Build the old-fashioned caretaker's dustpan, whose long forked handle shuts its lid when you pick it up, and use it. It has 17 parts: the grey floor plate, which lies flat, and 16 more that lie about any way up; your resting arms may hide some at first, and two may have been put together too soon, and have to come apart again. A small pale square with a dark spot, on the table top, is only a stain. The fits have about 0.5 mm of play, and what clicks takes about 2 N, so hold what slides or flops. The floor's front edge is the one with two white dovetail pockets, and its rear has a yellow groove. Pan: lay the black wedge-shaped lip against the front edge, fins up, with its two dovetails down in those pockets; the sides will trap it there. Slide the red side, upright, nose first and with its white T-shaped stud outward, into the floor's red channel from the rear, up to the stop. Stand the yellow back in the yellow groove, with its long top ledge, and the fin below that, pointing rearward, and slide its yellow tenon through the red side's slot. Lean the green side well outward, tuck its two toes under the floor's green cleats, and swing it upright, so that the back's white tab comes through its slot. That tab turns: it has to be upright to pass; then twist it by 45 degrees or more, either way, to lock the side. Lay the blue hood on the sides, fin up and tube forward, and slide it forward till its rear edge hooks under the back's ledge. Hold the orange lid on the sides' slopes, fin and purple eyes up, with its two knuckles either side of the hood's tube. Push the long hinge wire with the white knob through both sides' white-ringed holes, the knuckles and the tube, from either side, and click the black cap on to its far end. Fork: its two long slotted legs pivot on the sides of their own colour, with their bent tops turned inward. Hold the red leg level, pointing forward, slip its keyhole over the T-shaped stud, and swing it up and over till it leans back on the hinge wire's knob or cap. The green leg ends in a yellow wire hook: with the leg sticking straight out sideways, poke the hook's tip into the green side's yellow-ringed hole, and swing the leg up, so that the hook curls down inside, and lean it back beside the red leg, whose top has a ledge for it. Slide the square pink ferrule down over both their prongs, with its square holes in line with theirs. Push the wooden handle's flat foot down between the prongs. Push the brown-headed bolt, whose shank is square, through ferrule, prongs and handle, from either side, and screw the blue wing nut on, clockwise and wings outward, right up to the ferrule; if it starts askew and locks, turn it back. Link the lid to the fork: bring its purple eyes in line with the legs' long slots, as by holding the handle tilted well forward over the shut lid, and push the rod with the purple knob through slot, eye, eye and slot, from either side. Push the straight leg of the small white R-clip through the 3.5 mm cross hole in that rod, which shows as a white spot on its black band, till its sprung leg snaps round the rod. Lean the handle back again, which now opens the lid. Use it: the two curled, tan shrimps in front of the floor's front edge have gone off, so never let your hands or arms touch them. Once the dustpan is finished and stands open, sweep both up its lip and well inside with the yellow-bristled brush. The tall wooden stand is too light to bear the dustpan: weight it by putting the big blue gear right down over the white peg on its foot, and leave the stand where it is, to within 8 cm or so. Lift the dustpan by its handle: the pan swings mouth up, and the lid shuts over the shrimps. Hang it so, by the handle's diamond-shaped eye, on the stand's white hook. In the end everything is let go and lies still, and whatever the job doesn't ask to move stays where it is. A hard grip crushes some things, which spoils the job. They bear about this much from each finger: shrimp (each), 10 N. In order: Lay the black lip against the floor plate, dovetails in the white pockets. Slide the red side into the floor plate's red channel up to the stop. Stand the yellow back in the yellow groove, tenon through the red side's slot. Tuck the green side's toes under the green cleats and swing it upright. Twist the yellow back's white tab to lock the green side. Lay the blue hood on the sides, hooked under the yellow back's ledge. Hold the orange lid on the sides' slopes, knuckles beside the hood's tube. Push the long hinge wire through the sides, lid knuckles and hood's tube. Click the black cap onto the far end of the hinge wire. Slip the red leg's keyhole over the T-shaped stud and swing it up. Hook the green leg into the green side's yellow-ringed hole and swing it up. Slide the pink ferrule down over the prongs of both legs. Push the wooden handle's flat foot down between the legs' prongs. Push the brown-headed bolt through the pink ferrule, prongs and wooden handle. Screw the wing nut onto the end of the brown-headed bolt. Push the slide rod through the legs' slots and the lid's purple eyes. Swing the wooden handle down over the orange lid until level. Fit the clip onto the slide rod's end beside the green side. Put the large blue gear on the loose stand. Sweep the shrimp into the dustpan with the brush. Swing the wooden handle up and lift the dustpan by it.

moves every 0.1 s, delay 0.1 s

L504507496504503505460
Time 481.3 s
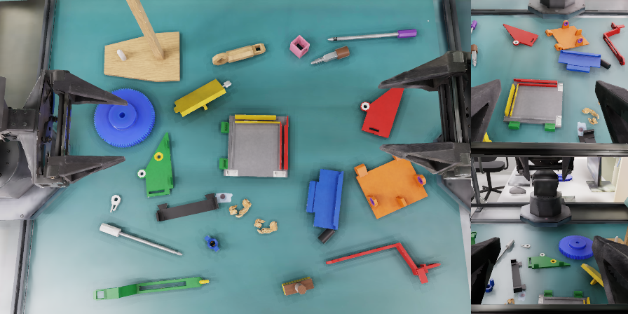C577 R540616292400499503503498600074 L456625292598522501501499400073

L508514493508505511460
L511519489510508514460
L512516488512509514479
L511516488512510514492
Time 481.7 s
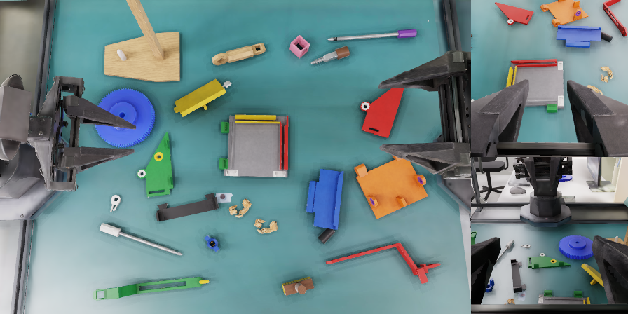C577 R540616292400499503503498600074 L458633290592538497493509401021

L510516488512510514500
L509517487511510514500
L508517487511511514500
L507516487511512513500
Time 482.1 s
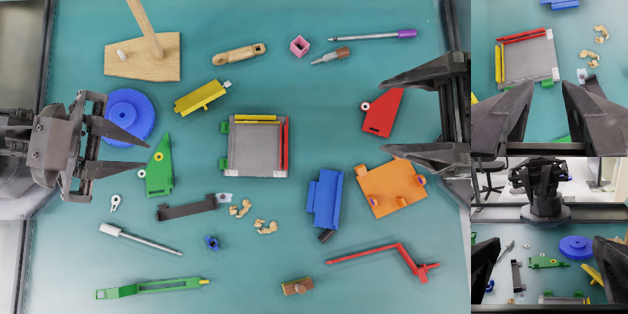C577 R540616292400499503503498600074 L461641285582556492477520405020

L507515487510512513500
L505515487510512513500
L504515487510512512500
L503515487510513512500
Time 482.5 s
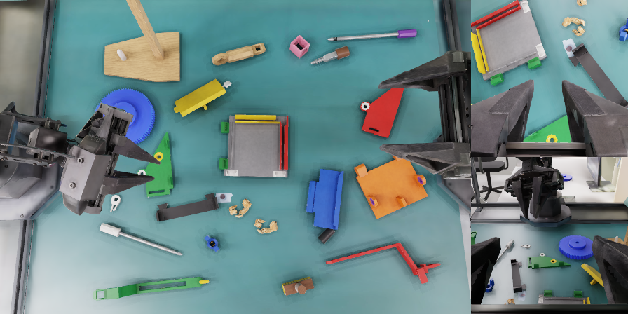C577 R540616292400499503503498600074 L462648282571570489462525411020

L503515487510513512500
L502515487509514512500
L501515487509514512500
L500514487508514512500
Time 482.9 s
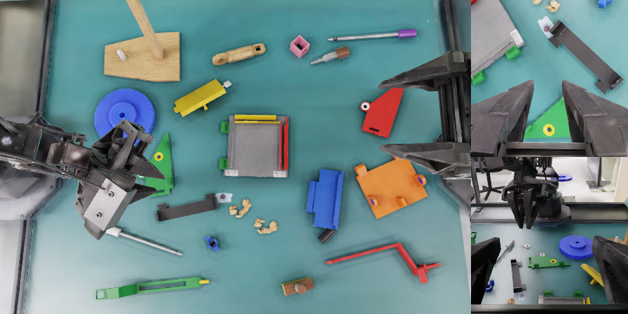C577 R540616292400499503503498600074 L462656277555582488443527422020

L500514487508514512500
L499514488508514512500
L498514488508515512500
L497513489507515512500
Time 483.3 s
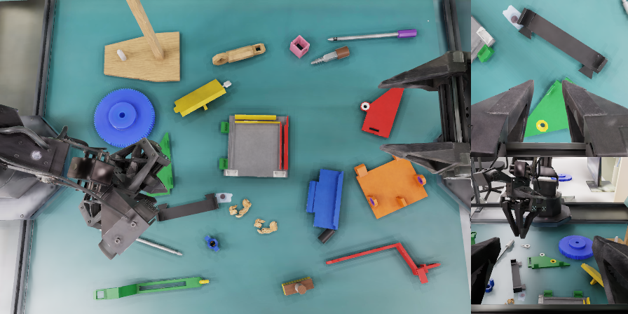C577 R540616292400499503503498600074 L461664273538592489427523436020

L496513489507515512500
L495514489507515512500
L495513489506515512500
L498506492504510507500
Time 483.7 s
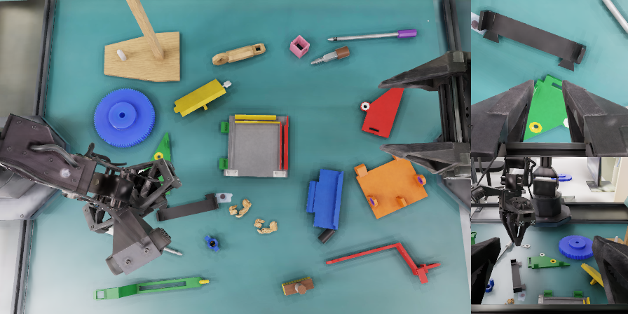C577 R540616292400499503503498600074 L459671270520598492413514453020

L498504493503509506500
L498504493503510506500
L497504493503510507500
L499501495502506504500
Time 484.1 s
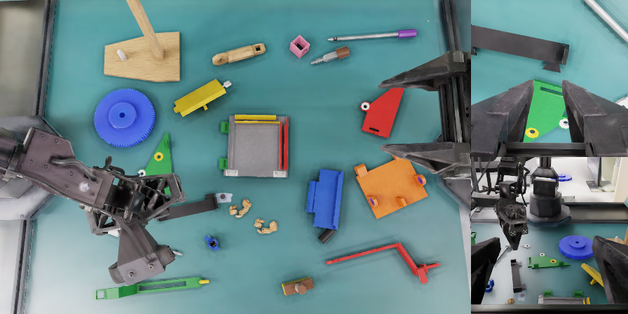C577 R540616292400499503503498600074 L457675268508600495407506464020

L500500496501505503500
L500500495501506503500
L499500495501507504500
L498501494501507504500
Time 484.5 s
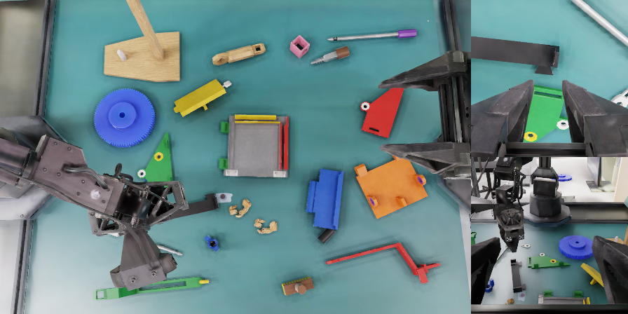C577 R540616292400499503503498600074 L456677267502600498405501470020

L498501494501507504500
L500498495501505502500
L501495497
L503494498
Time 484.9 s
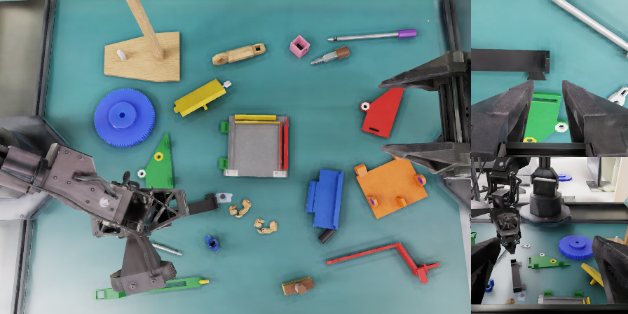C577 R540616292400499503503498600074 L455679266496600499403496476020

L503494498
L502494498
L502494498
L502495498
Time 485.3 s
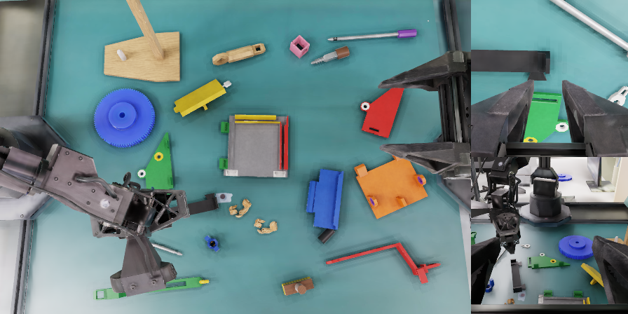C577 R540616292400499503503498600074 L455679265496600500403496476020

L502495499
L501496500
L501497499
hold
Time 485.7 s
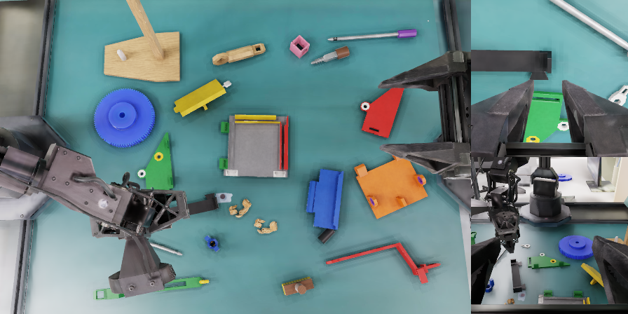C577 R540616292400499503503498600074 L455678265497600499403497477020

hold
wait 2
L499509501
L498516501500501499500
L496516502
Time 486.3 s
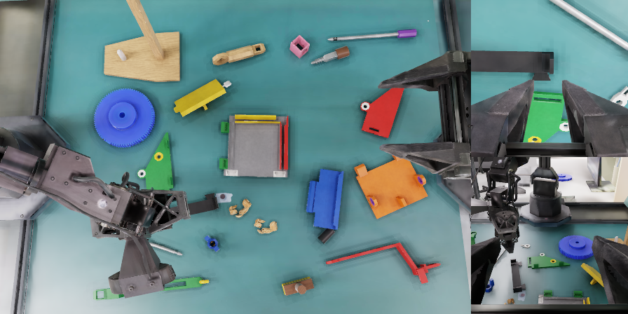C577 R540616292400499503503498600074 L457679265499600499403499477020

L493519503
L492520503
L492519503
L494517503
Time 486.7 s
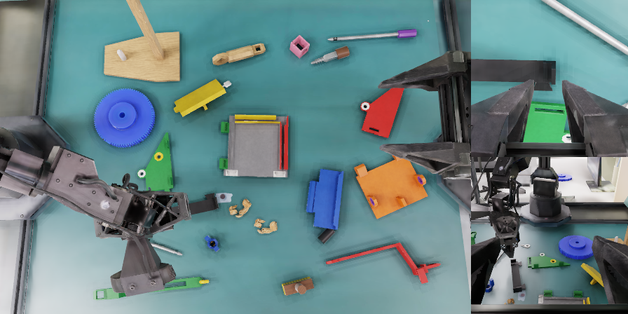C577 R540616292400499503503498600074 L456682265500600498403500478020

L493516503
L493515503
L493515503
L494515503
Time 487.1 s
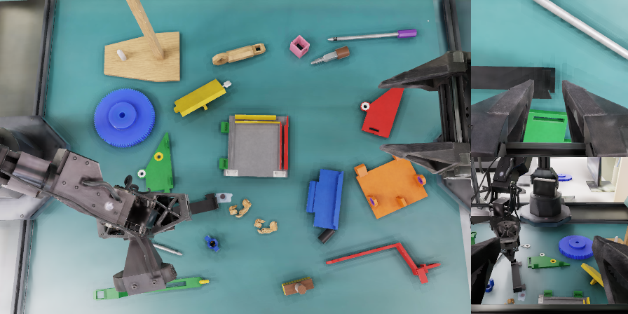C577 R540616292400499503503498600074 L456685265500600498402500478020

L494514503
L494511503
L494509504
L493507503
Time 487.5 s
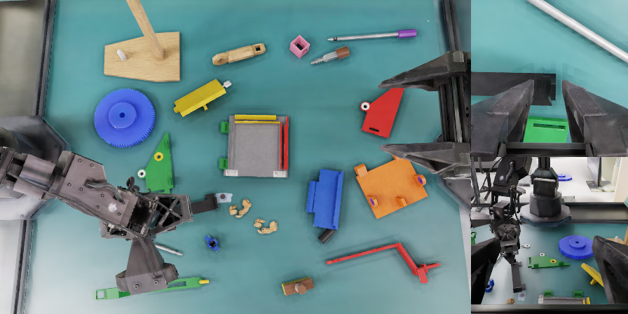C577 R540616292400499503503498600074 L456687265500600498402500478020

L493507503
L493507503
L493507504
L494506503
L496503502
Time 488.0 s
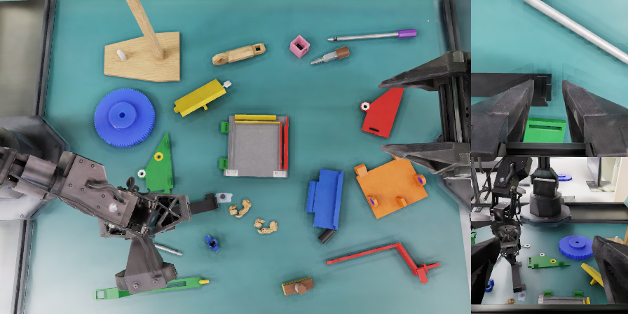C577 R540616292400499503503498600074 L455689265498600499402498478020

hold
hold
hold
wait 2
L500500500499500500480
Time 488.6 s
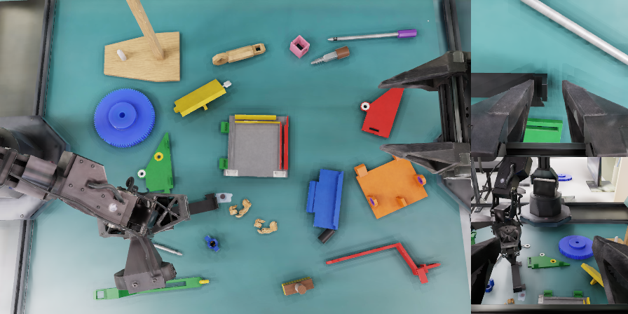C577 R540616292400499503503498600074 L454689265498600499402498478020

L500500500499500500480
L501500500500500500492
hold
hold
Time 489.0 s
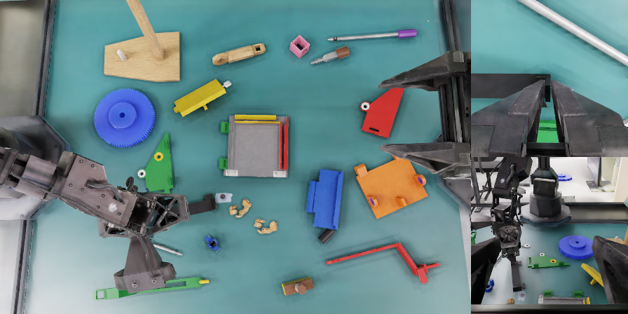C577 R540616292400499503503498600074 L454689265498600499402498479003

hold
L501491500
L501483501
L502475500
L505470498
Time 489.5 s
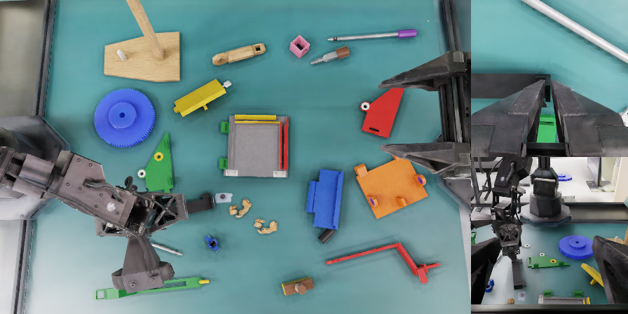C577 R540616292400499503503498600074 L453686266496600500402496479003

L505478498
L506486498
L505492498
L505493498
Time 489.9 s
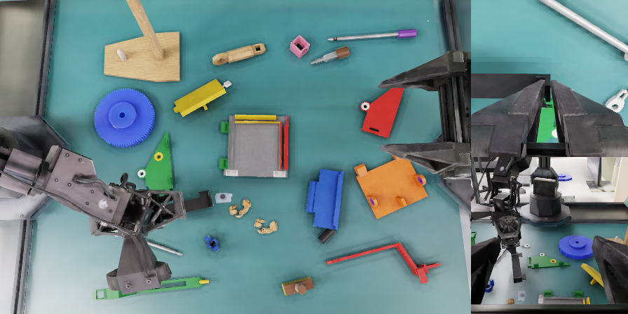C577 R540616292400499503503498600074 L453682266496600500402496478003

L506493497
L506494497
L504495498
L502497499
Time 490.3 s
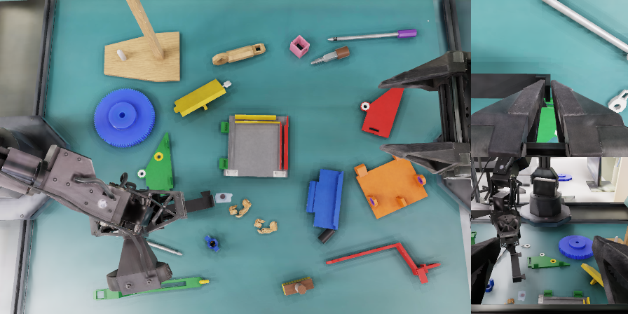C577 R540616292400499503503498600074 L454681265498600499402497478003

L502498499
hold
hold
hold
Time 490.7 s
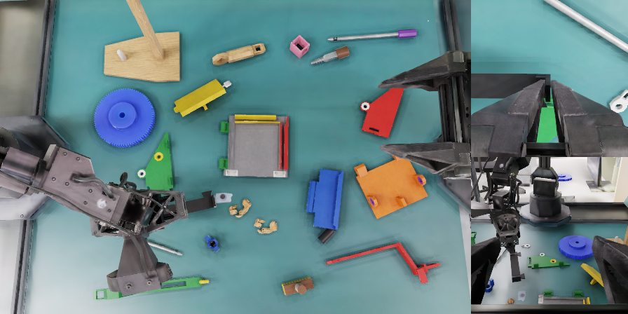C577 R540616292400499503503498600074 L455680265498600499402498478003

hold
R489498503504500500476 L511494502500502500498
R477495507508501500476 L521489504500503500498
R466493509511500500487 L528489507500504500498
R460492508512498501500 L529492509501504501498
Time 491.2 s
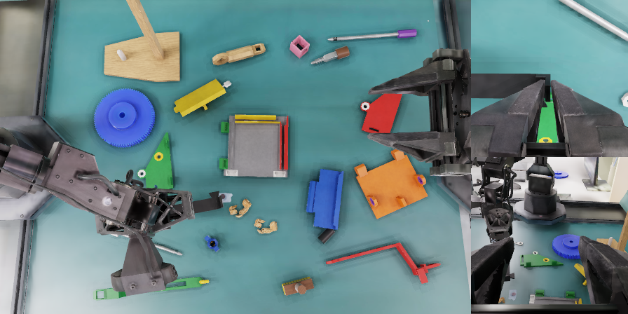C577 R534617295400501504504489599051 L461677266499600499402499483003

R466493506510497501500 L523495508501503501498
R467498504509495500500 L525499511501503502498
R465503504509493499500 L529502514501505502498
R461506505509492499500 L533504518501505502498
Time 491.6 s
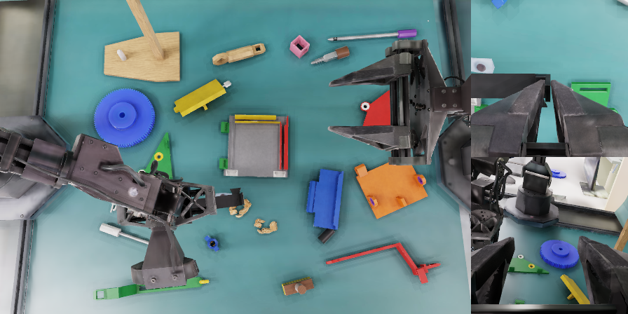C577 R523619297400503500500478598051 L469675269499600499401498488003

R474501503506495500500 L522504512501503501498
R477505502504494499500 L520510513501503501498
R474512502503492497500 L523516515501505501498
R470518505504490496500 L527520520501506501498
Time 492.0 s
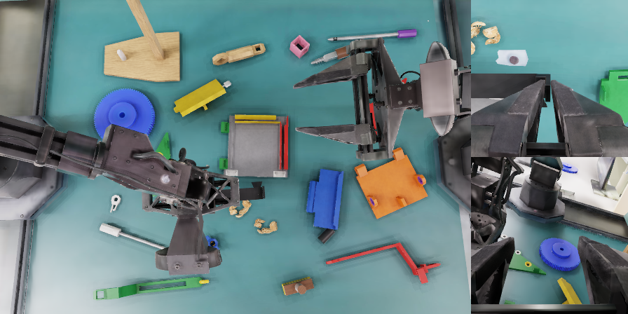C577 R513624298401508493491471595051 L478677273498600500400498494003

R480509503503493499500 L519514516501503501498
R483512502502493498500 L514515513500502501498
R482518502501491496500 L513517511500503501498
R480525504501489494500 L514520513501504501498
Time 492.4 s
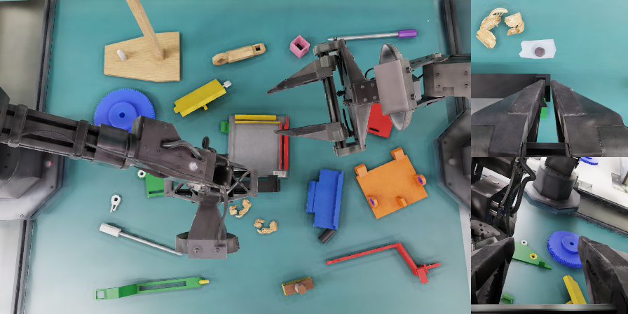C577 R506633300402515484480468593051 L484682278497600501400497499003

R486514504500493497500 L510514511
R490516503500493497500 L504508506
R490522502499491496500 L501503502
R489528504498490494500 L500503500
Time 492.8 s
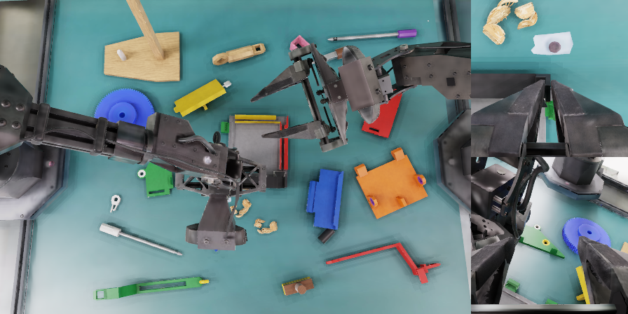C577 R501643301406523474468470590051 L487685281496600501400496502003

R492530505497490493500 L500503500
R495530504497490493500 L500502500
R497529503497490493500
R500529503496490492500
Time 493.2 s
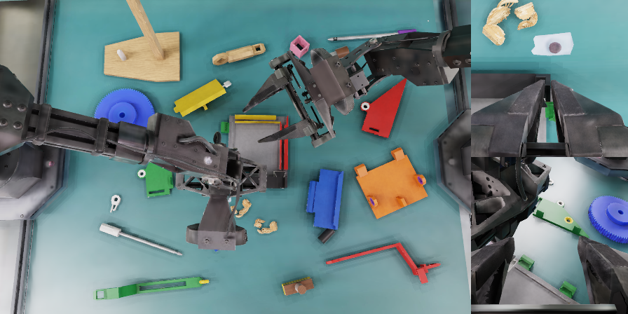C577 R499657302413532462454477586051 L487686281496600502400496502003

R503530503495490492500
R504527503495491493500
R506525502496492493500
R506522502496493494500
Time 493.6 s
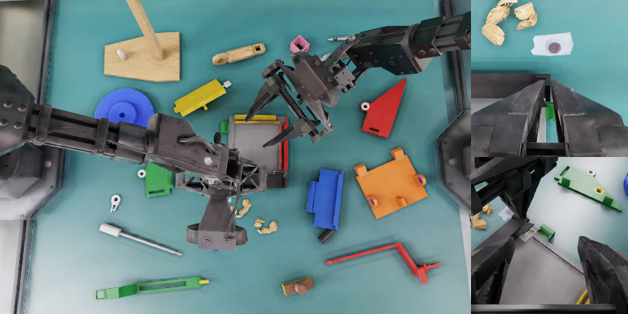C577 R501671303423539450442488581051 L487686281496600502400496502003

R506517502496493495500
R504513502496495496500
R502505502498497498500
R499503501
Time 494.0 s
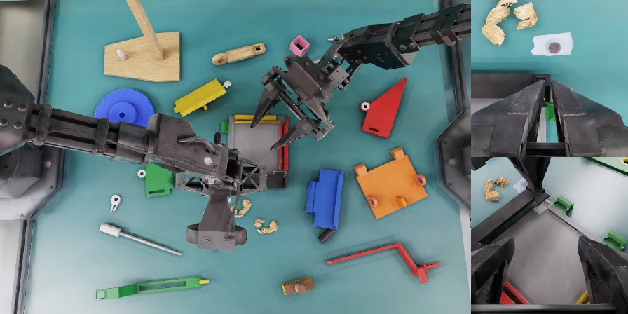C577 R504680304430542442435497576051 L487686281496600502400496502003

R497501500500499500500
R497501500
R496500499
R496500500500499502500
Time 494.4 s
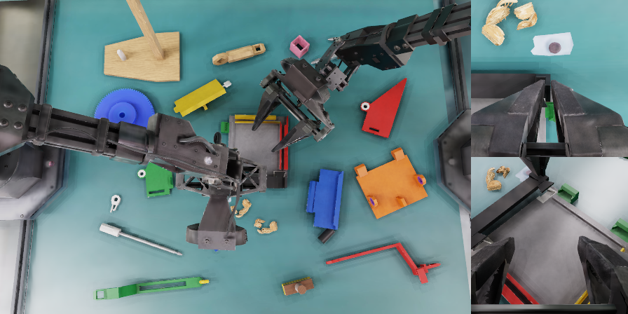C577 R505684304432543441435500576051 L487686281496600502400496502003

R495499500
R496499500
R496496501
R496493501
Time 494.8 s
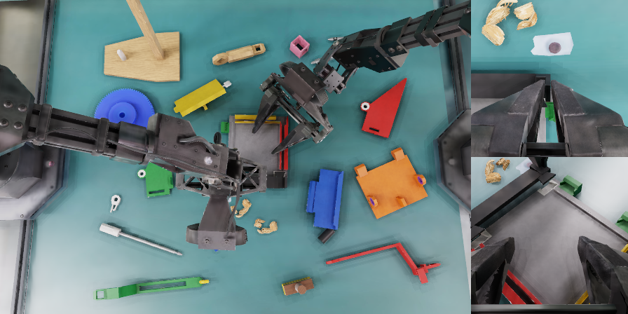C577 R505687303432543440434500575051 L487686281496600502400496502003

R495491500
R496492501
R496491501
R496491501
R497492500
R497493500
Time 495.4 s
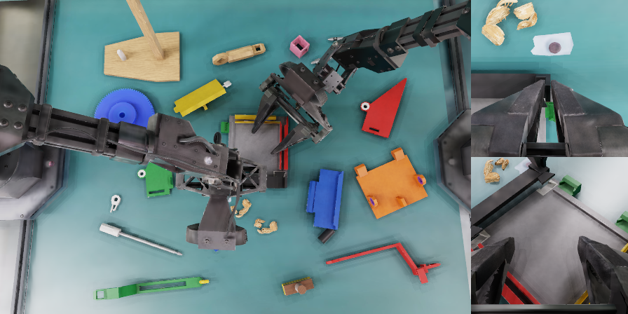C577 R504687303432543440434500575051 L487686281496600502400496502003

R498494501
R499495500
R499496500
R499498500
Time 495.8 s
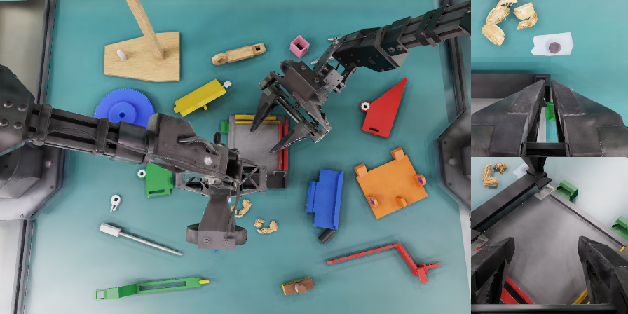C577 R504685304431542441434499575051 L487686281496600502400496502003

hold
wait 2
R498507497
R497512496500499499500
R497514495
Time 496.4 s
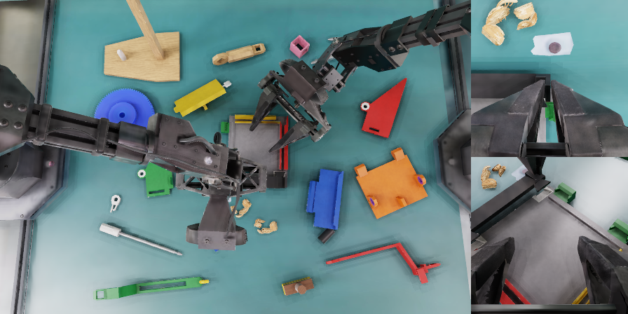C577 R503685304431542441434497575051 L487686281496600502400496502003

R498516495
R499516495
R499516497
R500514497
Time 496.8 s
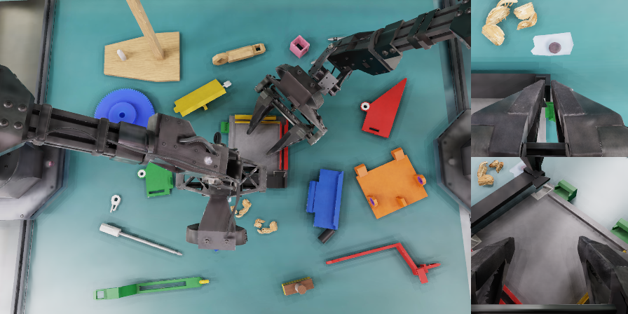C577 R502688303431542441434497575051 L487686281496600502400496502003

R501514498
R501514497
R501515498
R502514498
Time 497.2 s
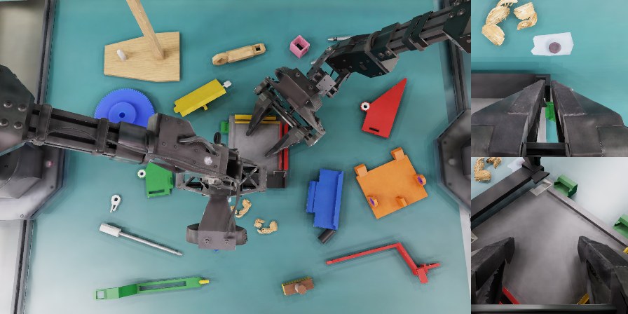C577 R501689303431541441434497575051 L487686281496600502400496502003

R503514497
R504513497
R504513497
R504513497
R504513497500500497500
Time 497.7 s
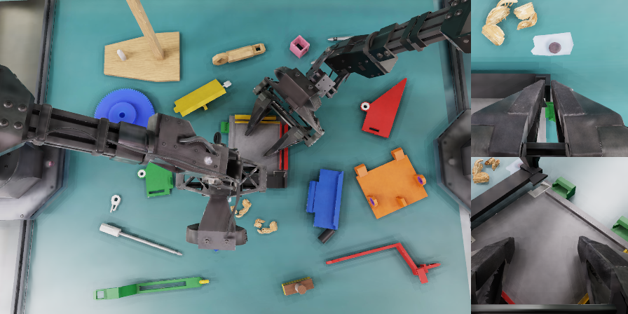C577 R501689303430540440434497575051 L487686281496600502400496502003

R504512498500500497500
R505513497500499497500
R505513497500499497500
R504512498500500497500
R505512498500500496500
R505512497500500496500
R505512498500500496500
R505512497500499496500
R505512498500500496500 L499502501498500499498
R505512497500500497500 L499505503496500499498
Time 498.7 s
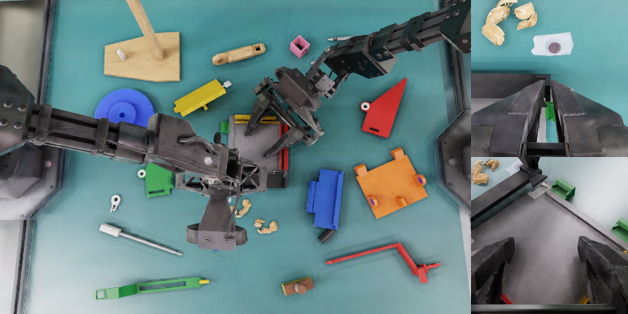C577 R501689303430540440434497575051 L487686281496600501400496502003

R505512497500500497500 L498507504
R505513497500500496500 L497507504
R506513498500500496500 L497505502
R505513498500500496500 L495505501
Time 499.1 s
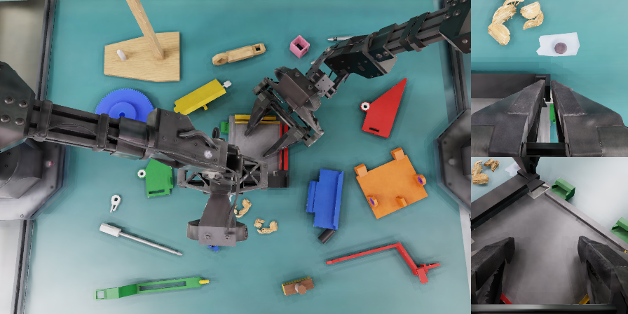C577 R501689303430540440434497575051 L488687281498600498400498502003

R505513498500500496500 L495505501
R505513498500500496500 L496504501
R505513498500500496500 L496504501
R505513498500500496500 L498502501
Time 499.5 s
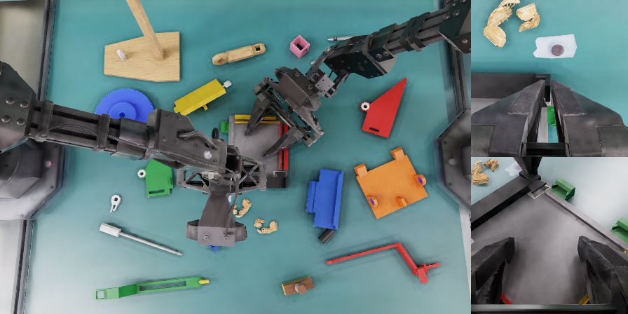C577 R501689303430540440434497575051 L488688281498600498400498502003

R505513498500500496500
R505513498500500496500
R505513498500500496500
R505513498500500496500
R505513498500500496500
R505513498500500496500
R505513498500500496500
R505513498500500496500 L499502500
R505513498500500496500 L499503500
R505513498500500496500 L499504501
R505513498500500496500 L500504501
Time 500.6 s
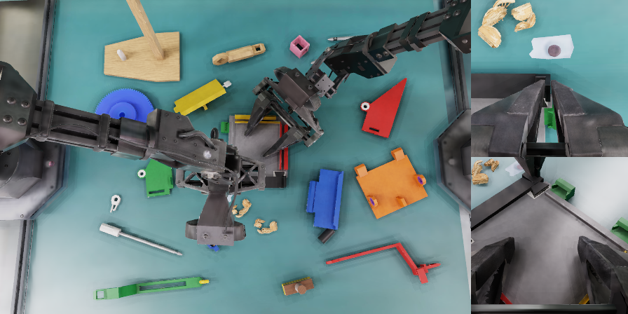C577 R501689303430540440434497575051 L487688282497600498400497502003

R505513498500500496500 L499503501
R505513498500500496500 L499502500
R505513498500500496500
R505513498500500496500
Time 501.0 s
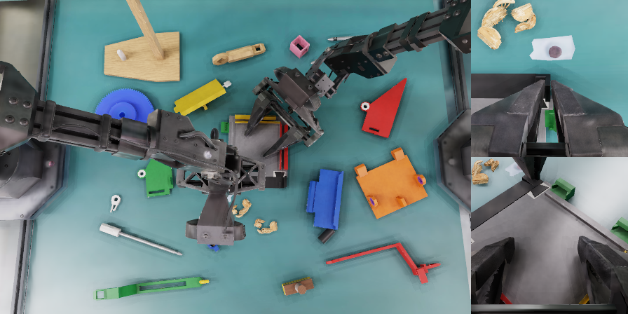C577 R501689303430540440434497575051 L487689282498600498400498502003

R505513498500500496500
R505513498500500496500
R505513498500500496500
R505513497500500496500
R505513498500500496500
R505513498500500496500
R505513498500500496500
R505513498500500496500
R505513498500500496500
R505513498500500496500 L500501500500500500518
R505513498500500496500 L500501500500500500518
R505513498500500496500 L500500500500500500513
R505513498500500496500
R505513498500500496500
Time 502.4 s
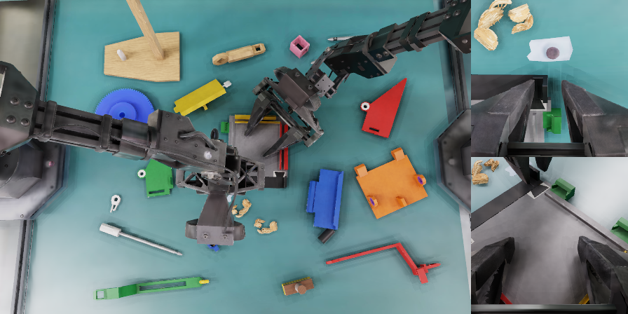C577 R501689303430540440434497575051 L487690282497600498400497502020

R505513498500500496500
R505513498500500496500
R505513498500500496500 L501491500
R505513498500500496500 L501483500
R505513498500500496500 L501474500
R505513498500500496500 L505467500
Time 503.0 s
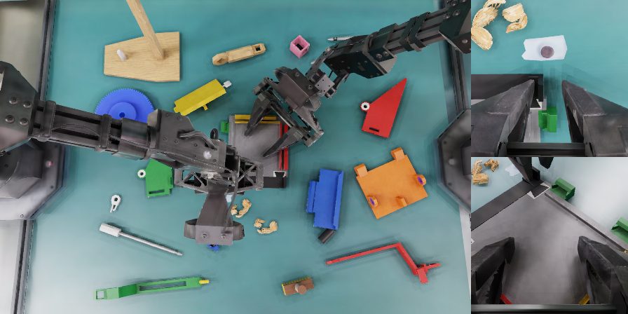C577 R501689303430540440434497575051 L486688282495600498400495502020

R505513498500500496500 L506473500500500497500
R505513498500500496500 L506482499
R505513498500500496500 L506488499
R505513498500500496500 L506489499500500497500
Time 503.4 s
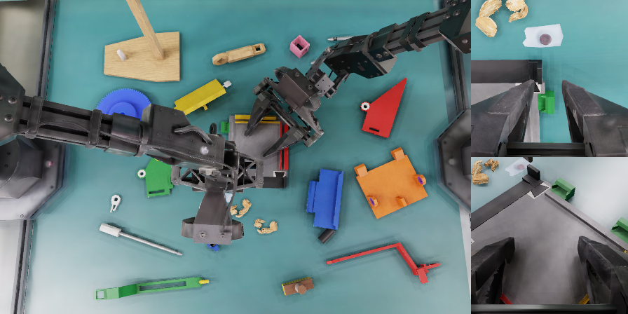C577 R501689303430540440434497575051 L486683282494600498400494502020

R505513498500500496500 L506490499500500497500
R505513498500500496500 L506490500500500497500
R505513498500500496500 L504492499
R505513498500500496500 L503495499
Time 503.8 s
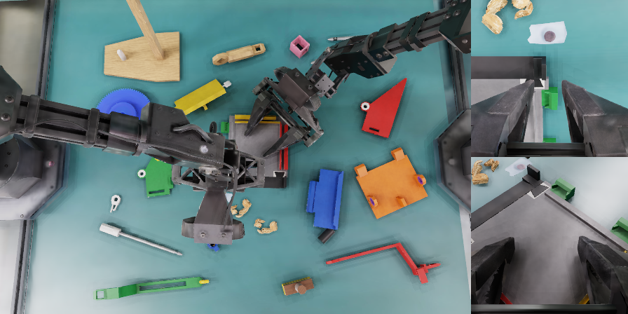C577 R501689303430540440434497575051 L487681282496600498400496502020

R505513498500500496500 L502498499
R505513498500500496500
R505513498500500496500
R505513498500500496500
R505513498500500496500
R506502500500500497500
R506491503500500498500
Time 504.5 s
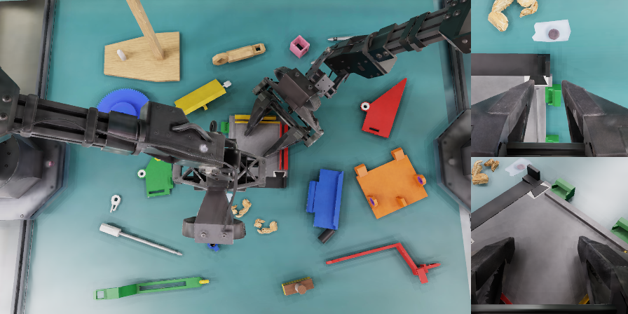C577 R501689303430540440434497575051 L487681282497600498400497502020

R503481508500503498518
R498473514500508499518
R493476521501515498510
R489483525501520496500
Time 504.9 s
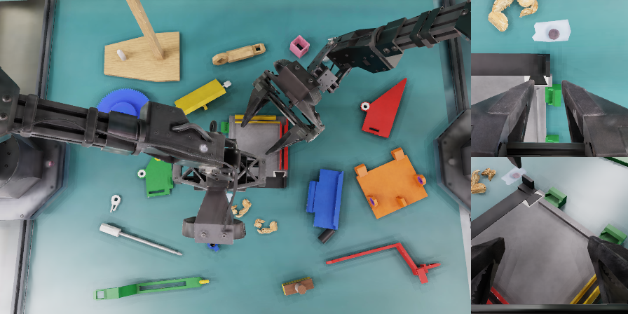C577 R500684305428542444437497578067 L487681282497600498400497502020

R488487526500522494500
R489487526499523494500
R492487523498522495500
R494488522497522495500
